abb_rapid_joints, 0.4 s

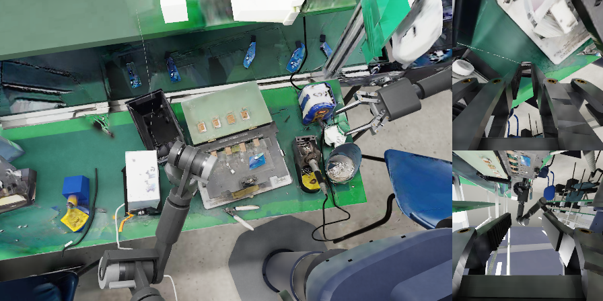R joints -85 43 79 -107 129 70 94, 368 -174 296, 1 99 -10, -99 0 -11, 52. L joints 42 79 126 94 138 131 7, 400 275 65, -8 8 -99, -80 -59 2, 17. Camera 183 230 1226, 24 -10 -97, -38 -92 0
T_ROB_R: MoveAbsJ [-84.9,42.7,78.7,-107.0,128.8,70.3,94.3], vmax, fine, tool0;
T_ROB_R: g_MoveTo 52.4;
T_ROB_L: MoveAbsJ [41.5,79.1,126.2,94.1,138.1,131.2,6.9], vmax, fine, tool0;
T_ROB_L: g_MoveTo 16.9;

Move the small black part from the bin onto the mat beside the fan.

T_ROB_R: g_MoveTo 54.2;
T_ROB_L: MoveAbsJ [45.6,77.7,127.2,96.5,137.7,130.4,-7.7], vmax, fine, tool0;
T_ROB_L: g_MoveTo 10.6;
